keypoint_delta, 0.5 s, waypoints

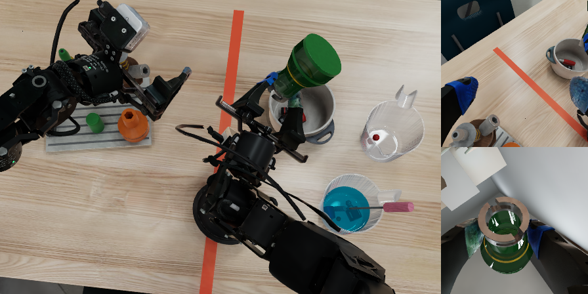R 97 739 340, 43 2 90, -79 -49 38, 40. L -77 676 366, 66 47 58, 66 1 -76, 90. Camera 897, 0 95 31, 100 0 0

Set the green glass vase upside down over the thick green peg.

R478498503472495516494508499 L577463483489521503473518501
